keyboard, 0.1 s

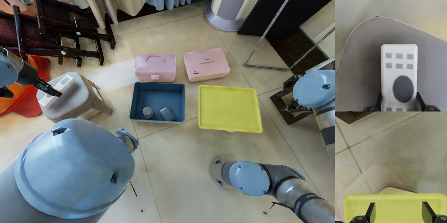R 472 504 209, 0 100 0, -8 0 -100, 63. L -501 521 265, 0 100 0, -84 0 55, 44. Camera 766, 0 95 31, 100 0 0

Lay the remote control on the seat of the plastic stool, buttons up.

L> f1 x40
